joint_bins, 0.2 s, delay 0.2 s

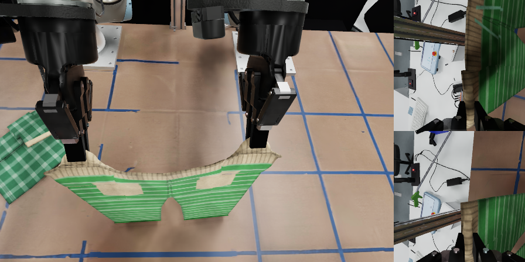R joints 102 -76 69 -123 -98 95, 709 -124 489, 63 1 -78, -78 -8 -63, 12. L joints -104 -103 -70 -58 99 75, 689 115 494, 63 0 -78, -77 -9 -63, 11. Camera 860 6 810, -50 7 -86, 3 100 7

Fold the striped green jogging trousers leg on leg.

126 129 125 127 130 128 0 127 124 134 129 129 130 1
